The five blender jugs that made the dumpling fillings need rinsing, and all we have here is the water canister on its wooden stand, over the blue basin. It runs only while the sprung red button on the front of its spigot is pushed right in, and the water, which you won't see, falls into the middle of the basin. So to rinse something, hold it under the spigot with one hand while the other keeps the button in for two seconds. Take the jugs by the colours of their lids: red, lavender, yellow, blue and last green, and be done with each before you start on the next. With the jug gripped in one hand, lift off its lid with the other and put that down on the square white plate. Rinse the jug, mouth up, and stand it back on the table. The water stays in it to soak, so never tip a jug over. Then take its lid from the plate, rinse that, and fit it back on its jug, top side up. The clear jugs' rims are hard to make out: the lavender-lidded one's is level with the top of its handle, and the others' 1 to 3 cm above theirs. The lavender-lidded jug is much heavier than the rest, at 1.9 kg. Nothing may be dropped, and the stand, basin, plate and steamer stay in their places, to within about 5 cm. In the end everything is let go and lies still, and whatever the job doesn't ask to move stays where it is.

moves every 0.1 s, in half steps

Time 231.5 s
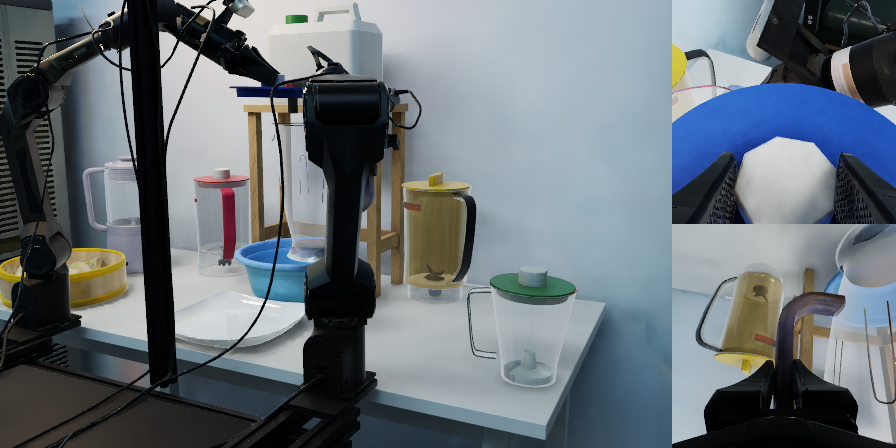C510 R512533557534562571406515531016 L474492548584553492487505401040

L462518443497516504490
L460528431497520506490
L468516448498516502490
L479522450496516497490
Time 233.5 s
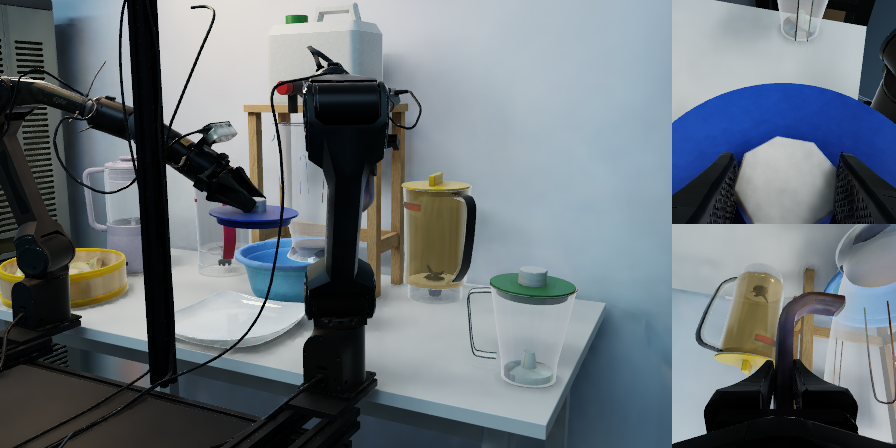C510 R512533557534562571406515531016 L467544531582554482475506403040

L496546524499484494490
L496546526499482494490
L493556529499480494490
L490570535501478496490
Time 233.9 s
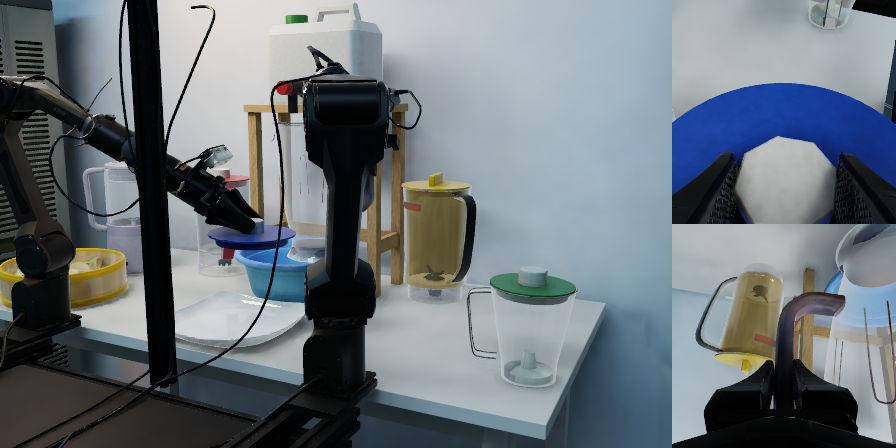C510 R512533557534562571406515531016 L465554536584553489484505401040

L494554527500482498490
L491552531500480498490
L486556536501478496490
L483568542501474496490
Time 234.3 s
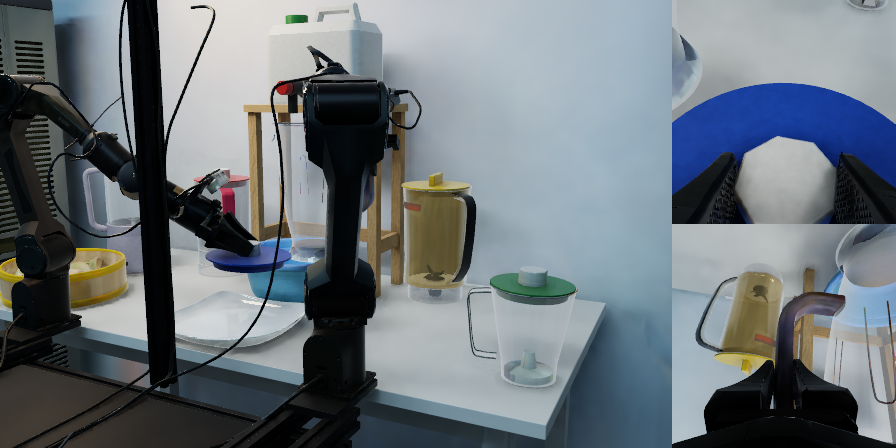C510 R512533557534562571406515531016 L462564541585553499495505400040

L487552532501480496490
L485548534501478496490
L482552540501476496490
L474562547501470496490
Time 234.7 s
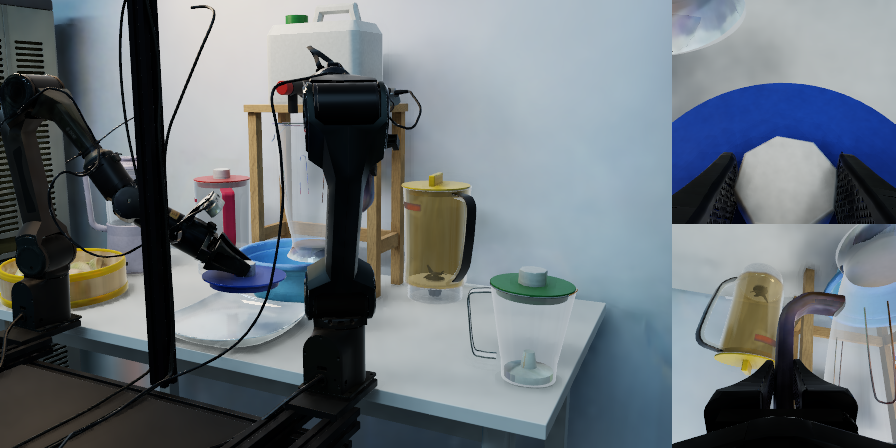C510 R512533557534562571406515531016 L459575546584553510508506400040

L480544535499478496490
L480542535499478496490
L480542535499478496490
L481538529501482496490
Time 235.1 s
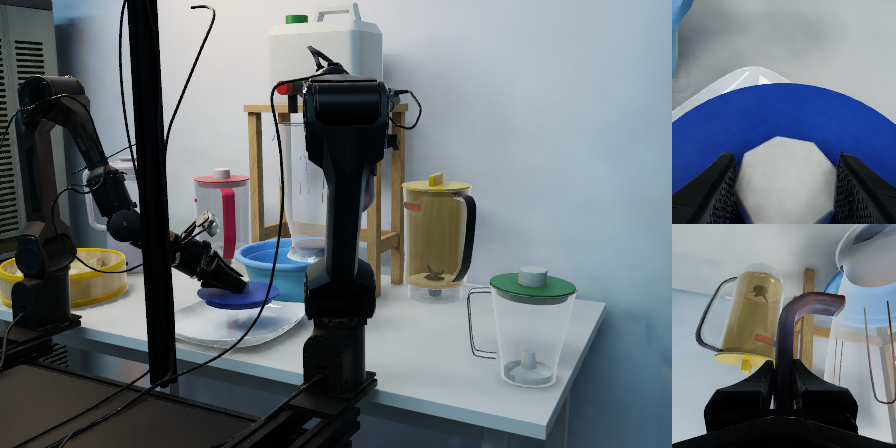C510 R512533557534562571406515531016 L455583552582553519520505402040

L484536524501486496490
L487532518501490496490
L490526515501492496490
L493522507
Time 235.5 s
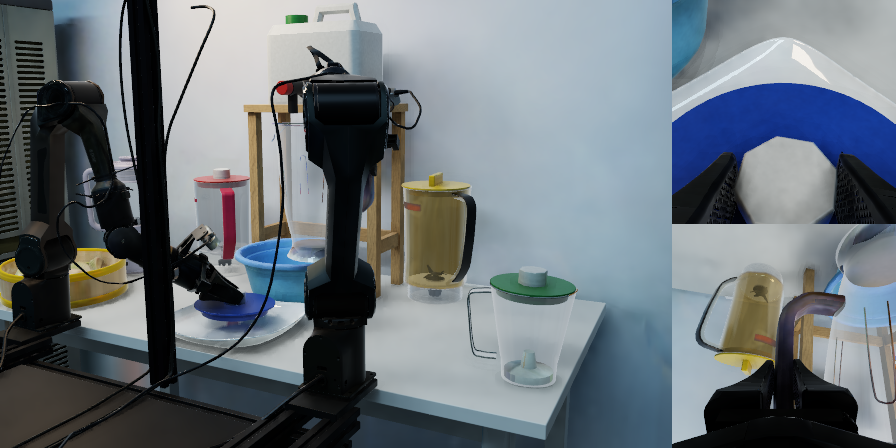C510 R512533557534562571406515531016 L453589555581553525527504404040

L498520502
L498518500
L498516500
L498510500
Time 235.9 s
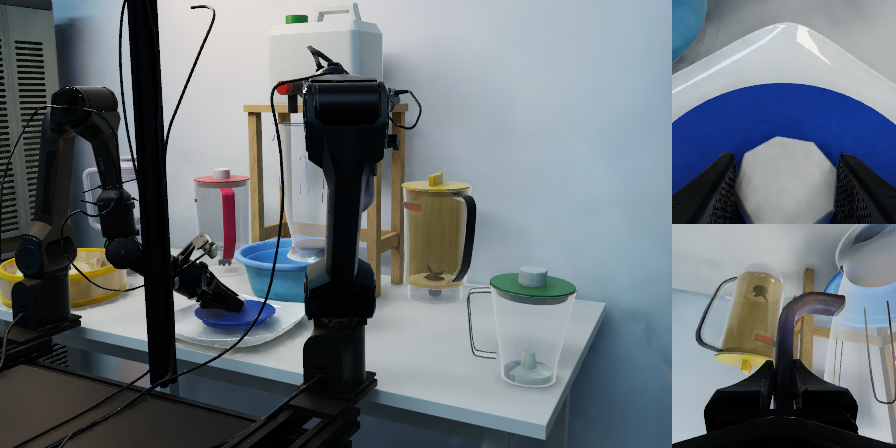C510 R512533557534562571406515531016 L453593555581553526528504404040

L498510498
L498512500
L498512500
L498506500
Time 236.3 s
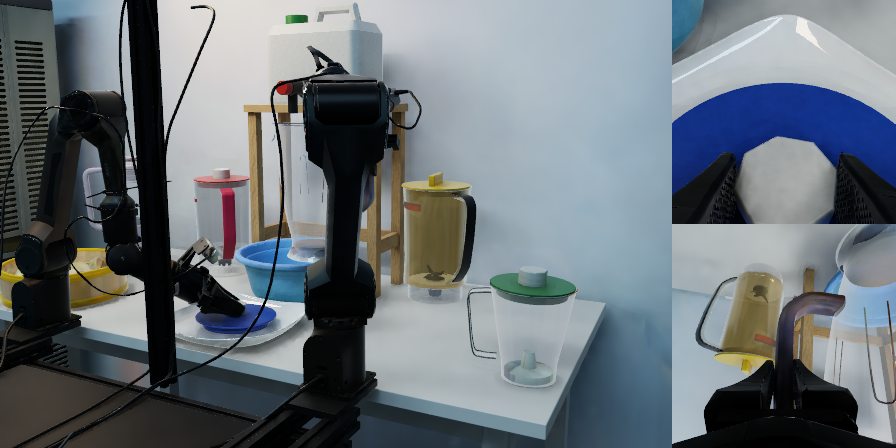C510 R512533557534562571406515531016 L454594555581552526528504404040

L496502499
L494502499
L494502499
L494502499
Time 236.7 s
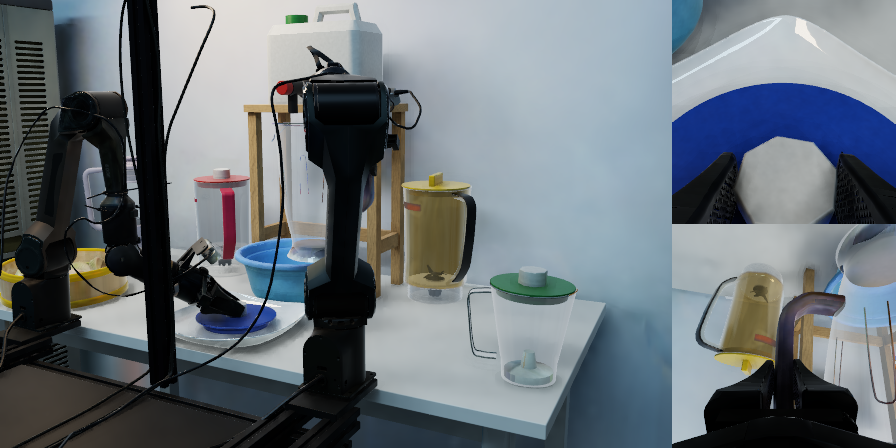C510 R512533557534562571406515531016 L453594555582552526527504404040

L496502499
hold
hold
hold
R496500512 L498502500500500502526
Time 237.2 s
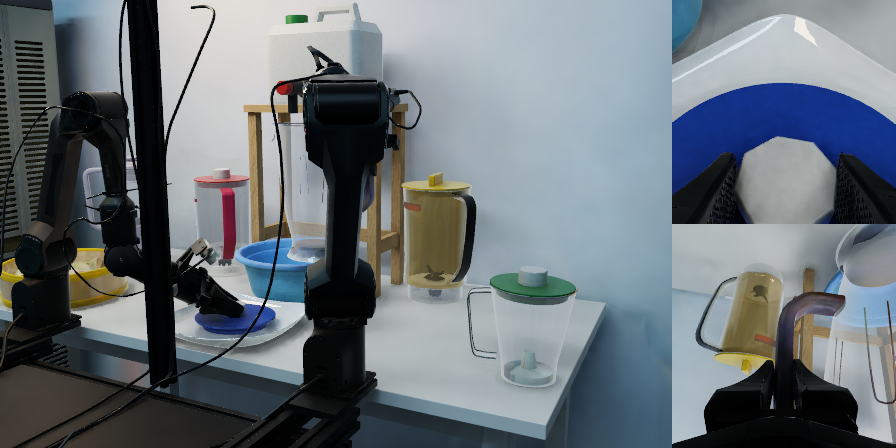C510 R512533557534562571406515532016 L453594555582551525527505404041

R492502523500498500490 L498502500500500502526
R486502548498496500490 L500502500500500502522
R480502574498494498490
R474498591500492498490 L496496499
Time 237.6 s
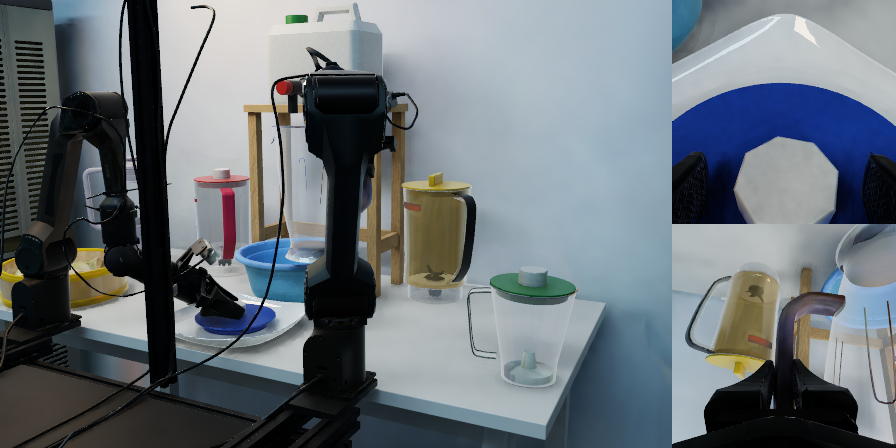C510 R510534563533564569406515531016 L453595555582552525527505404065

R471496595504492499490 L494488499
R474494589504492499490 L494482499
R474492589504492499490 L492476499502500500495
R474490589502494498490 L488472500502500500495
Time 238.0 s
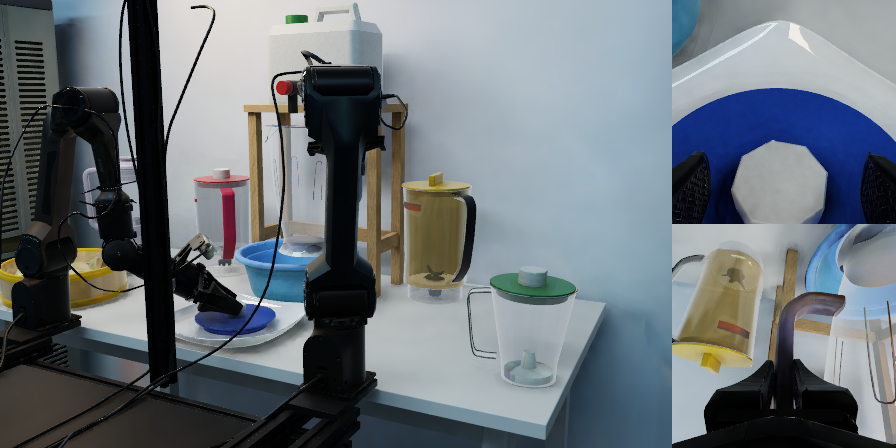C510 R507535577531564570405514528016 L452592554582552524526504404062

R472490585503494496490 L488472500
R473490581503494496490 L489454504502496498488
R475490579503496496490 L493438507503494494488
R480492562 L503424517504488488483
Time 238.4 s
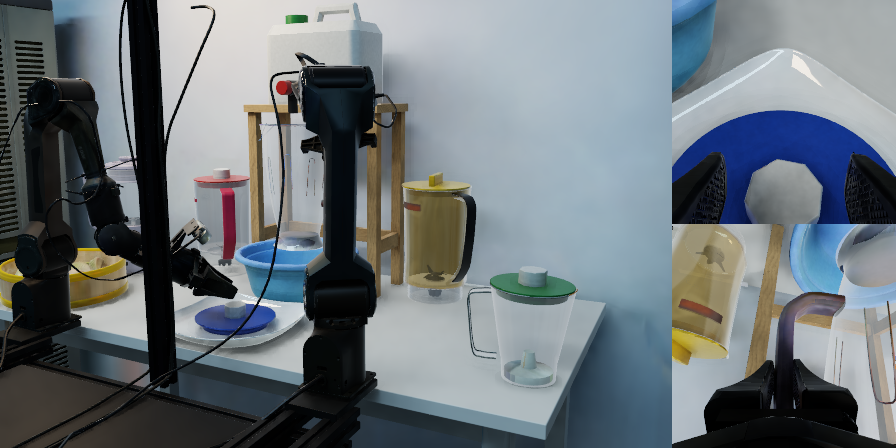C510 R503534590530564571405515526016 L451584555583550526528505404047

R485492542 L516418525504484485488
R489494529 L526412526505482481494
R493494517 L524434518504488485500
R496494510 L521434520504488485489
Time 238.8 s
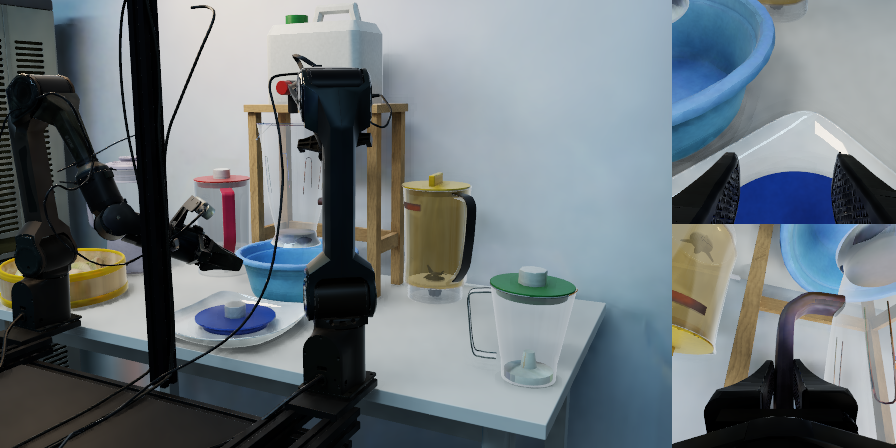C510 R501534595529563572405515526016 L453573559584542535536505407036

R497494504 L523424522505486483489
R498494502 L528408527507482479494
R498494502 L523426524507484483500
R498494502 L518424527507484483488
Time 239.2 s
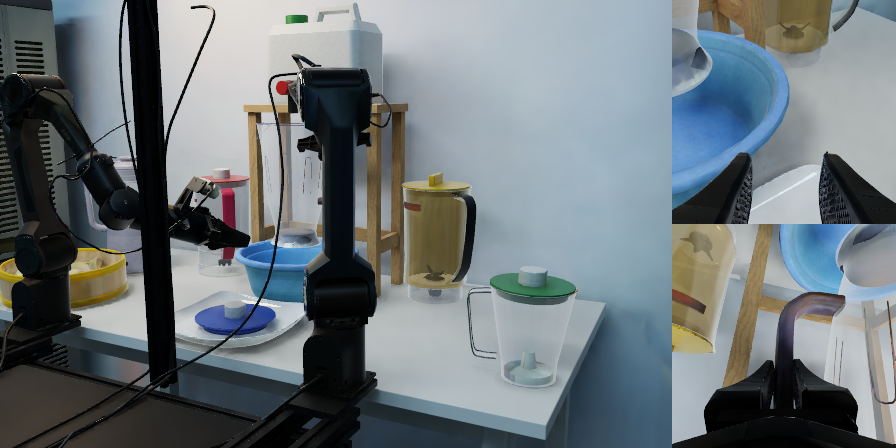C510 R501534595529563572405515526016 L457562562584534542543505410025

R498496502 L518416527505484483488
L521404532507480481494
L516422527506484485500
L514422528506484487491
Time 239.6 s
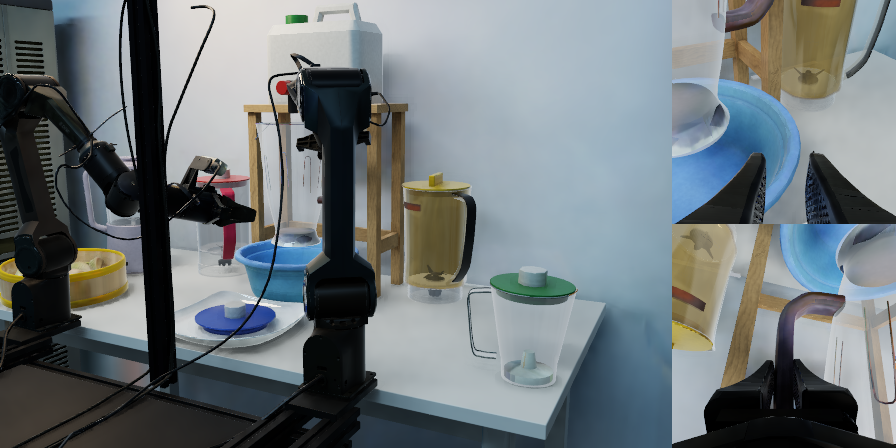C510 R501534596530563572405516526016 L460551565583526549550504413013

L511416530504484485491
L513402532507482483500
L510422528506484487500
L508422530506484489494
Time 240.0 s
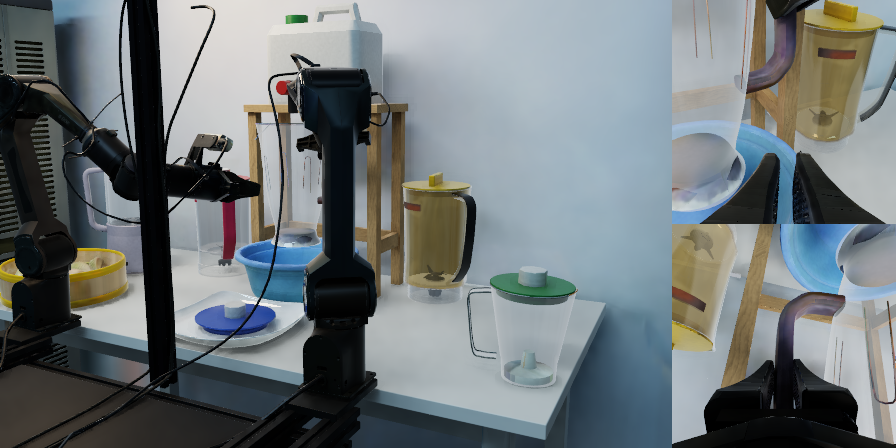C510 R501534596530563572405516526016 L462540568581520556556504417003

L505416531506484489494
L507402533506482487500
L504422527504486490500
L502422527504486490500
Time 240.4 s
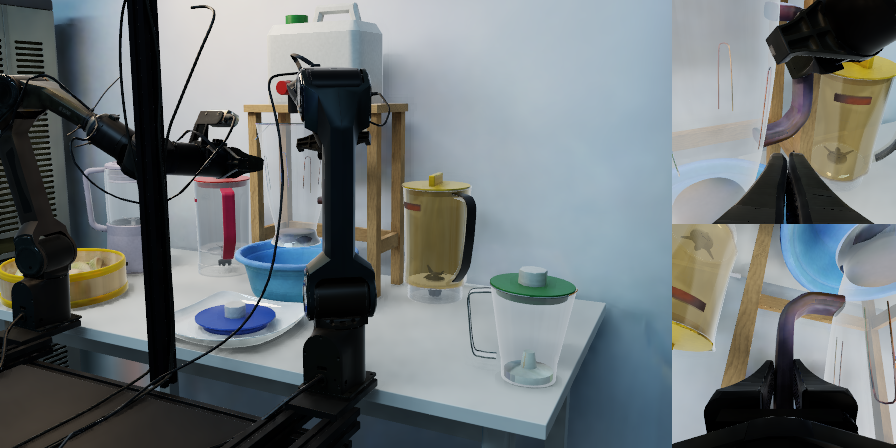C510 R501534596530563572405516526016 L464528572577514562562503422000

L501416531505486493500
L501402535506484491500
L498422528505488493500
L498424528505488493500
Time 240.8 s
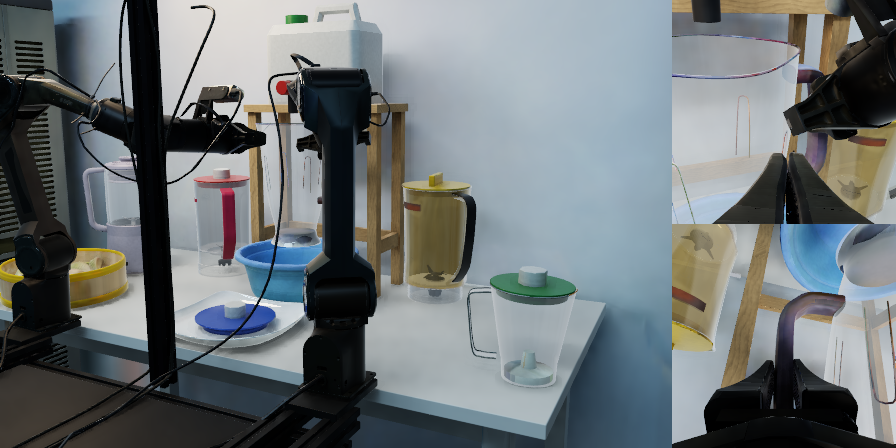C510 R501534596530563572405516526016 L465517576574510567567503426000

L499418532505488493500
L500404536507486493500
L500426528505490495500
L501430531505490497500
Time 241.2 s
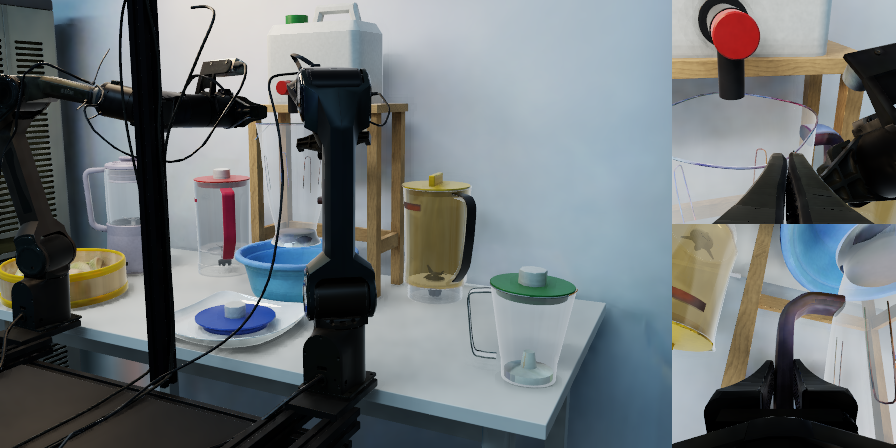C510 R501534596530563572405516526016 L465504580570506571571503430000

L505430535506490499500
L506426537506490499500
L514442539506494499500
L522462542
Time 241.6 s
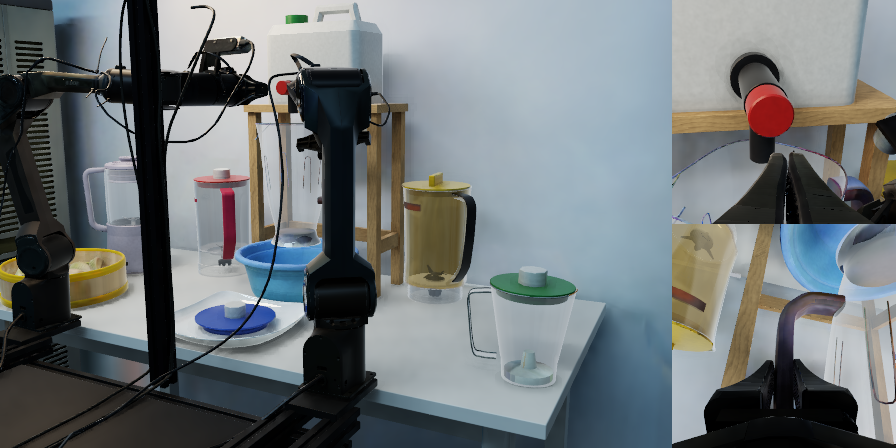C510 R501534596530563572405516526016 L465494587565503576576504435000

L530480543
L532488539
L526492526
L523492522
